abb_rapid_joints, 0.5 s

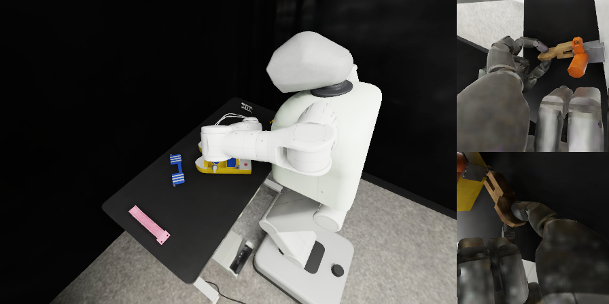R joints 69 -61 -40 100 120 -15 -33, 220 -141 19, 71 48 -51, 51 -86 -10, 3, tips -38 -90 190, -39 -101 192, -24 -79 96, -4 -83 91, 16 -88 80. L joints 90 -13 -27 97 -82 17 -18, 248 -100 98, -37 6 -93, 67 -67 -31, 92, tips -57 44 199, -59 153 198, -25 76 100, -5 79 94, 14 83 85. Camera -22 656 935, 36 -57 -74, -84 -54 0
T_ROB_R: MoveAbsJ [68.9,-60.7,-39.6,100.0,119.6,-14.6,-33.1], vmax, fine, tool0;
T_ROB_R: g_MoveTo 2.8;
T_ROB_R: Set_thumb [-37.8,-90.1,190.3];
T_ROB_R: Set_index [-39.4,-100.7,192.4];
T_ROB_R: Set_middle [-23.9,-78.6,96.1];
T_ROB_R: Set_ring [-4.4,-82.7,90.5];
T_ROB_R: Set_little [16.4,-88.1,79.7];
T_ROB_L: MoveAbsJ [89.9,-13.5,-27.3,96.5,-82.3,17.0,-18.2], vmax, fine, tool0;
T_ROB_L: g_MoveTo 92.5;
T_ROB_L: Set_thumb [-57.4,44.3,199.0];
T_ROB_L: Set_index [-58.5,152.9,197.7];
T_ROB_L: Set_middle [-24.9,76.5,99.5];
T_ROB_L: Set_ring [-4.7,78.7,94.2];
T_ROB_L: Set_little [14.1,82.5,84.6];

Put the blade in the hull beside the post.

T_ROB_R: MoveAbsJ [69.3,-60.2,-39.2,99.7,120.3,-15.1,-32.7], vmax, fine, tool0;
T_ROB_R: g_MoveTo 0.0;
T_ROB_R: Set_thumb [-38.1,-89.6,190.6];
T_ROB_R: Set_index [-39.1,-99.8,191.9];
T_ROB_R: Set_ring [-4.3,-82.5,90.7];
T_ROB_R: Set_little [16.3,-88.2,79.6];
T_ROB_L: g_MoveTo 95.0;
T_ROB_L: Set_thumb [-57.4,44.5,199.0];
T_ROB_L: Set_index [-58.4,152.5,197.9];
T_ROB_L: Set_ring [-4.8,78.7,94.1];
